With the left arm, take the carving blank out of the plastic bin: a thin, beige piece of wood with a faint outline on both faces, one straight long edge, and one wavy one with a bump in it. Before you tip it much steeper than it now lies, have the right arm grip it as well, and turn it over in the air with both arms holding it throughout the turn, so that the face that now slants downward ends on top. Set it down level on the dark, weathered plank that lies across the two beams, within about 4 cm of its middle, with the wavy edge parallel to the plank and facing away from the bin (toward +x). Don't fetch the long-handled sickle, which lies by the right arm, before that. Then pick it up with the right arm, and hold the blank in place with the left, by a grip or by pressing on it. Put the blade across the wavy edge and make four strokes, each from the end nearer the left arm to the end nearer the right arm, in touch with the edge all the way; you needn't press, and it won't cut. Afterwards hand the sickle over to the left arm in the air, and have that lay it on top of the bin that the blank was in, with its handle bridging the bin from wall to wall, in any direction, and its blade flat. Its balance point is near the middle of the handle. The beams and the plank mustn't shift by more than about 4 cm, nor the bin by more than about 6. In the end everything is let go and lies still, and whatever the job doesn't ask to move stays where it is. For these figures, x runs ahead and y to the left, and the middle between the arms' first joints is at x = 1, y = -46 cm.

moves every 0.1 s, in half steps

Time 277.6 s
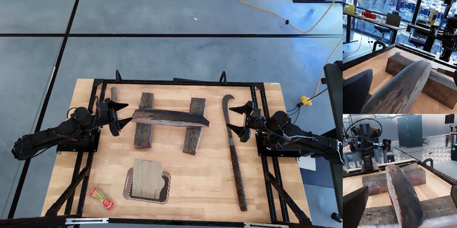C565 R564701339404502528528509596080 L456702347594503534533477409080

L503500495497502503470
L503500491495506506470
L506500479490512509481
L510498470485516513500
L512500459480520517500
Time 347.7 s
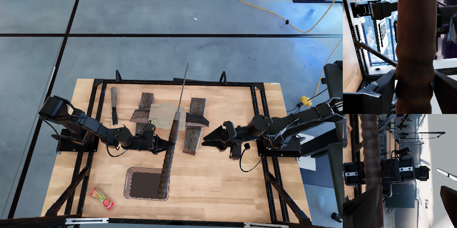C565 R532674302402506482494400499060 L505693304600497493496401490034

R552444505499500482500 L500518473517514516490
R532468503498500488500 L500512481509508510490
R532464501498500488500 L501512477512510511490
R540456502499500484500 L503518468518516518490
R537458503500500487500 L502516472515514514490
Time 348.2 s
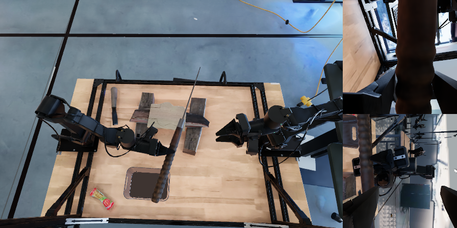C565 R541664303404520482480402499060 L505698297598511482507403477034

R524472503500500492500 L501518468516514518490
R520478502500500492500 L502520466519516521490
R513482500 L502524460523520527490
R504492501 L499526456525522526490
L496520459525522526490
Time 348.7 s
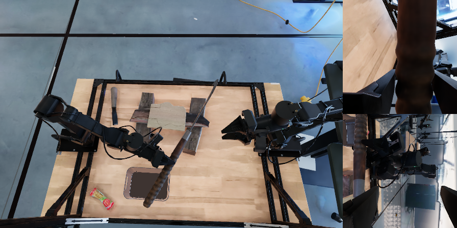C565 R545660303405524482476403499060 L505702288589534471520411459034

L495520462525522526490
L492518461523522527490
L491520463523520527490
L485518465525520526490
L484518467525522526490
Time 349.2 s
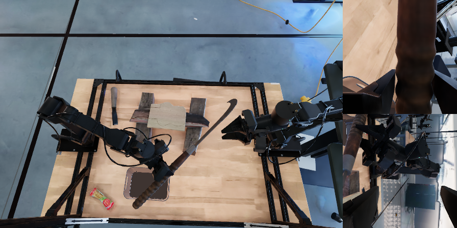C565 R545660303405524482476403499060 L502707279572559465529427438034

L481518472524522524490
L479518473526522523490
L476518476526520523490
L474516477526522523490
L473520481526522523490
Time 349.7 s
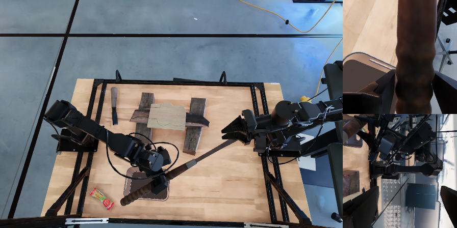C565 R545660303405524482476403499060 L497710273551579467527449419034

L473522485528522523490
L469524488528522523490
L470524490529522520490
L470526492529524518490
L472528496529524518490
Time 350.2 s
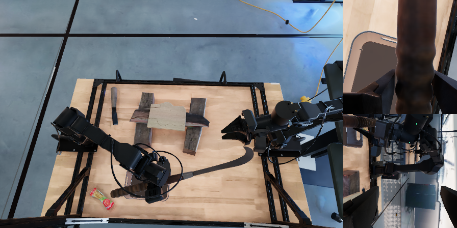C565 R545660303405524482476403499060 L490714270532592478518471406034

L472532498529524518490
L473534500528526517490
L478538503526524515490
L480538504523520514490
L489524503513510509490
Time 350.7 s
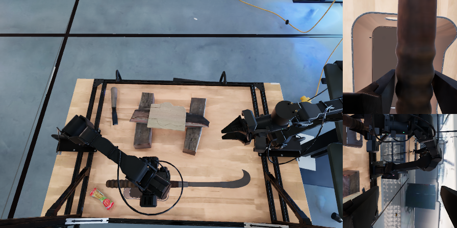C565 R545660303405524482476403499060 L484723270516599494499494400034

L492520502507506504490
L494522502507506502490
L494524502507506504490
L496522501505504503490
L498518501
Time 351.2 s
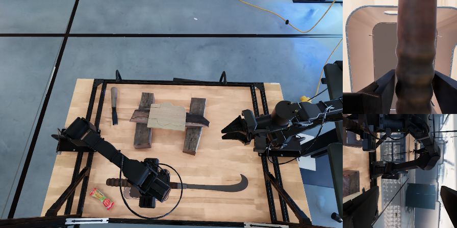C565 R545660303405524482476403499060 L483727270514599498495498400034

L497516503
L498512501
L497510503
L496512501
L498514501
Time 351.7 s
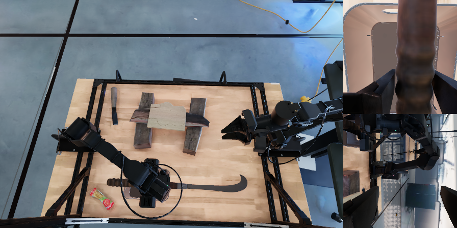C565 R545660303405524482476403499060 L483729270514599498495498400034

L499510502
L499506502
L497506503
L497504503
L497504503
L497504503
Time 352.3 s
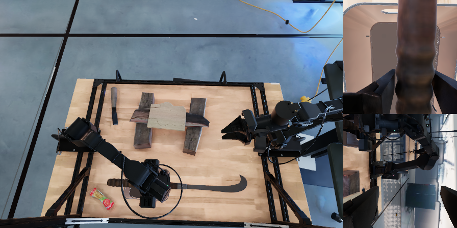C565 R545660303405524482476403499060 L483730270514599497495498400034

L498504501
L499502502
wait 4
L499502498500500500526
L499502498500500500526
L500500500500500500523
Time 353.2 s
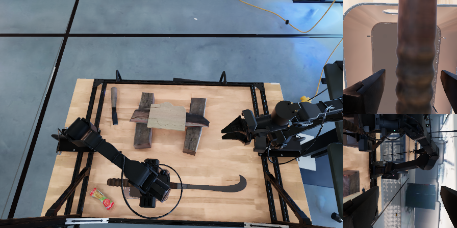C565 R545660303405524482476403499060 L483730270514599498495499400056

L498500501499500502505
hold
hold
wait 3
L499498498
L499494498
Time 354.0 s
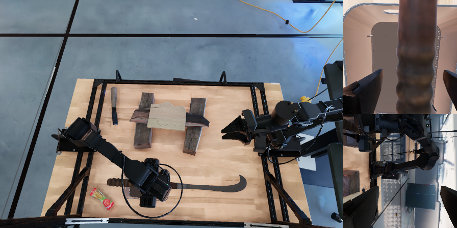C565 R545660303405524482476403499060 L483730270513599497495498400059

L499478502499500498500
L495462504
L489440505496500493500
L485426507494500487500
L484426509491500484500
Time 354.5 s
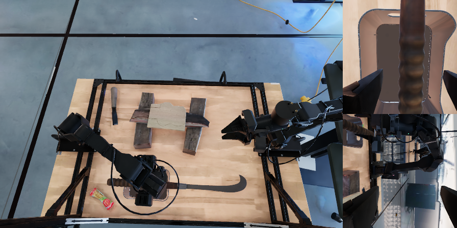C565 R545660303405524482476403499060 L481717271520598494494495400059

L483432512489498485500
L484450509492498488500
L488464508493500490500
L495484504496500495500
L499496502
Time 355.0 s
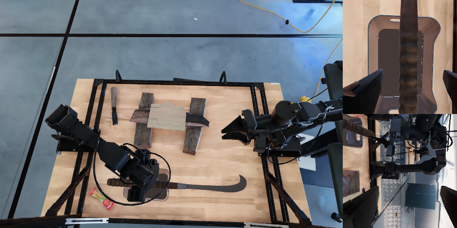C565 R545660303405524482476403499060 L479707273528595488494489401059

L500502500
hold
hold
hold
hold
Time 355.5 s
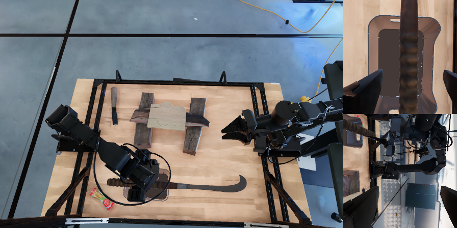C565 R545660303405524482476403499060 L479707273528595488494490401059

hold
hold
hold
hold
hold
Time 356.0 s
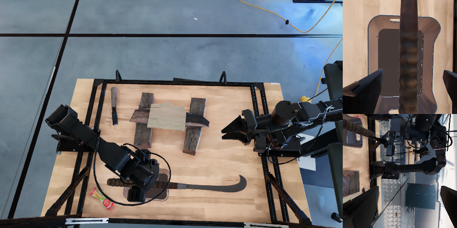C565 R545660303405524482476403499060 L479707273528595488494490401059

hold
hold
hold
hold
hold
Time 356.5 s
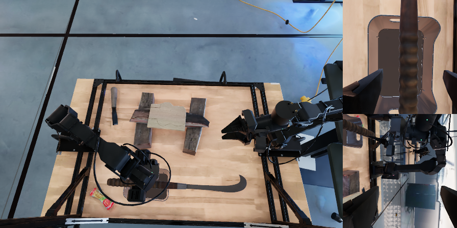C565 R545660303405524482476403499060 L479707273528595488494490401059

done
